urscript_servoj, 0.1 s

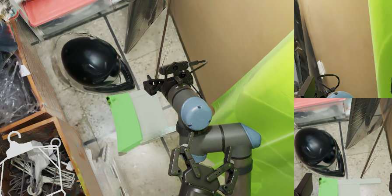R joints 73 -103 70 -95 -78 -6, 502 -158 655, 65 2 -76, -10 -99 -10, 88. L joints -123 -80 -40 -67 83 9, 235 -149 994, 76 -64 -11, -65 -75 -16, 88. Camera 207 18 1808, 20 -9 -98, -39 -92 0
servoj([1.2754, -1.8037, 1.2151, -1.6606, -1.3608, -0.1027]) # right
rq_move(0) # right
servoj([-2.1445, -1.3904, -0.6941, -1.1712, 1.4543, 0.1577]) # left
rq_move(0) # left

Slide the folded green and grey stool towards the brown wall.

servoj([1.2926, -1.7926, 1.2353, -1.6693, -1.3759, -0.0819]) # right
servoj([-2.1462, -1.3964, -0.6859, -1.1867, 1.4297, 0.1628]) # left
